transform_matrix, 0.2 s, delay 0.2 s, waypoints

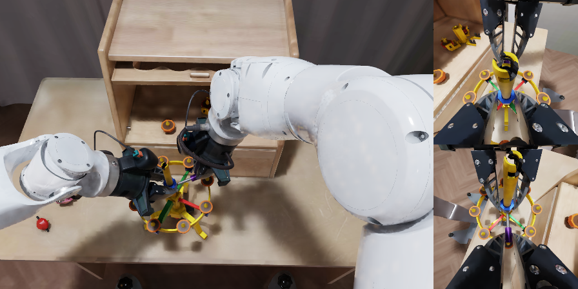R 417 -7 205, -11 35 -93, 95 32 1, 12. L 395 56 198, 22 -61 -76, -94 -35 1, 27. Camera 94 -45 861, 52 -1 -85, -1 -100 0
right matrix: -0.303 0.947 -0.106 0.417 0.881 0.321 0.348 -0.007 0.363 0.012 -0.932 0.205; gripper: 0.012
left matrix: 0.277 -0.935 0.220 0.395 -0.711 -0.354 -0.608 0.056 0.646 0.012 -0.763 0.198; gripper: 0.027

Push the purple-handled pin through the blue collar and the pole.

right matrix: -0.304 0.947 -0.108 0.418 0.880 0.322 0.349 -0.008 0.365 0.011 -0.931 0.205; gripper: 0.000
left matrix: 0.266 -0.941 0.210 0.395 -0.711 -0.339 -0.616 0.052 0.651 0.015 -0.759 0.201; gripper: 0.000
